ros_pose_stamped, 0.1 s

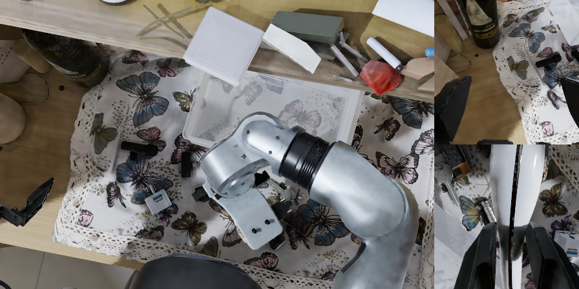R 181 -4 106, -17 -11 -98, -69 72 4, 22. L 156 291 164, 78 -26 -57, -32 -95 0, 82. Camera 148 12 832, 15 3 -99, 22 -98 0
right_pose: {position: {x: 0.1815, y: -0.0037, z: 0.1059}, orientation: {x: 0.374, y: -0.922, z: 0.017, w: 0.100}}
right_gripper: {position: 0.0220}
left_pose: {position: {x: 0.1558, y: 0.2907, z: 0.1638}, orientation: {x: 0.875, y: -0.143, z: 0.457, w: 0.077}}
left_gripper: {position: 0.0818}

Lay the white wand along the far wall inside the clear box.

right_pose: {position: {x: 0.2184, y: -0.0047, z: 0.1081}, orientation: {x: 0.160, y: -0.982, z: -0.021, w: 0.100}}
right_gripper: {position: 0.0000}
